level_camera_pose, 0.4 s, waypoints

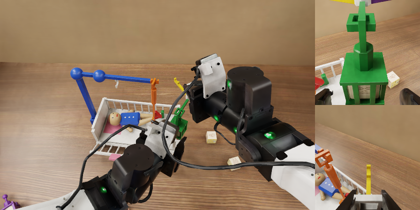R 67 419 373, -46 35 82, 87 0 49, 22. L 19 512 291, 51 26 82, 85 1 -53, 58. Camera 703, -3 80 61, 100 4 0
R517605343454535582587500549022 L505628323551526582585501447058

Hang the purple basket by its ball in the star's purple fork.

R517605343454535582587500549010 L503626320550526583585500448059
